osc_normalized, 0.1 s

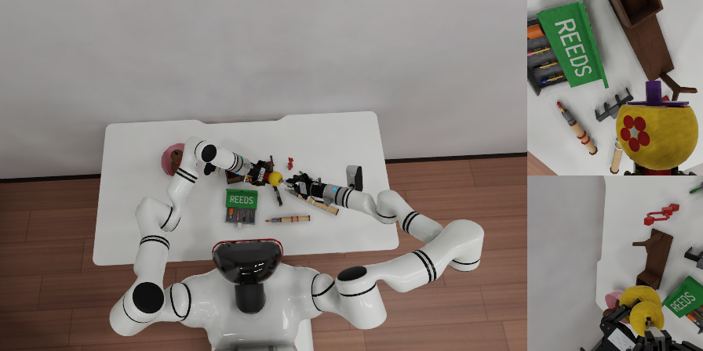R 338 -140 250, 41 74 -53, -66 -16 -73, 11. L 380 -67 196, -3 -57 -82, 91 -36 21, 30. Camera 42 -31 1300, 30 -2 -95, -6 -100 0

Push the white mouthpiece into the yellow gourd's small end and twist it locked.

[0.006, -0.005, -0.005, 0.000, 0.000, 0.000, 1.00, 0.000, 0.000, 0.000, 0.000, 0.000, 0.000, 1.00]
